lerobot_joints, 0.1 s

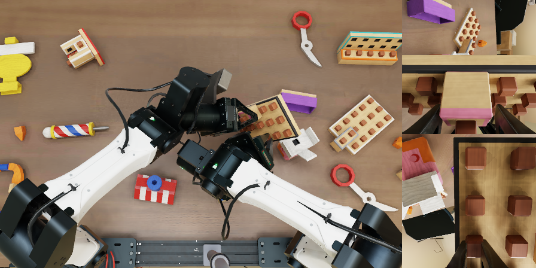R joints 54 86 59 -73 57 -51, 242 -152 174, 63 -57 -53, 78 50 38, 13. L joints -39 92 61 -5 36 -55, 281 -107 200, 14 -87 -47, -13 -49 86, 44. Camera 32 -2 896, 29 -1 -96, 0 -100 1
{"right_j1.pos": 54.3, "right_j2.pos": 85.7, "right_j3.pos": 59.1, "right_j4.pos": -72.8, "right_j5.pos": 56.9, "right_j6.pos": -51.4, "right_grip.pos": 14, "left_j1.pos": -38.8, "left_j2.pos": 91.9, "left_j3.pos": 61.4, "left_j4.pos": -5.0, "left_j5.pos": 36.1, "left_j6.pos": -55.3, "left_grip.pos": 46}

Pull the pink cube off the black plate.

{"right_j1.pos": 54.3, "right_j2.pos": 85.7, "right_j3.pos": 59.1, "right_j4.pos": -72.8, "right_j5.pos": 56.9, "right_j6.pos": -51.4, "right_grip.pos": 0, "left_j1.pos": -38.6, "left_j2.pos": 92.1, "left_j3.pos": 61.7, "left_j4.pos": -4.9, "left_j5.pos": 36.2, "left_j6.pos": -55.5, "left_grip.pos": 45}
